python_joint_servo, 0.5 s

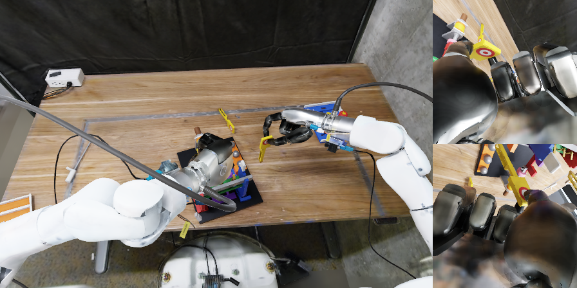R joints -65 -47 12 -122 -1 0 45, 459 -148 241, -15 72 -68, -99 -16 6, 6, tips -13 -157 234, -14 -170 235, 3 -143 142, 23 -147 143, 40 -148 124. L joints 29 58 35 -164 68 -32 -56, 394 31 296, 81 24 -54, 34 -93 10, 30, tips -44 147 232, -44 187 232, -19 151 138, 1 153 133, 18 163 120. Camera 34 36 875, 55 -5 -83, -10 -100 0
right.servo_j([-1.132, -0.825, 0.202, -2.135, -0.020, -0.002, 0.780])
right.gripper.move(0.006)
right.move_thumb(-0.013, -0.157, 0.234)
right.move_index(-0.014, -0.170, 0.235)
right.move_middle(0.003, -0.143, 0.142)
right.move_ring(0.023, -0.147, 0.143)
right.move_little(0.040, -0.148, 0.124)
left.servo_j([0.506, 1.012, 0.614, -2.854, 1.181, -0.555, -0.975])
left.gripper.move(0.030)
left.move_thumb(-0.044, 0.147, 0.232)
left.move_index(-0.044, 0.187, 0.232)
left.move_middle(-0.019, 0.151, 0.138)
left.move_ring(0.001, 0.153, 0.133)
left.move_little(0.018, 0.163, 0.120)

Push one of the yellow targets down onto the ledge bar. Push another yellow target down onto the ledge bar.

right.gripper.move(0.000)
left.servo_j([0.347, 0.831, 0.797, -2.802, 1.149, -0.697, -1.115])
left.gripper.move(0.000)
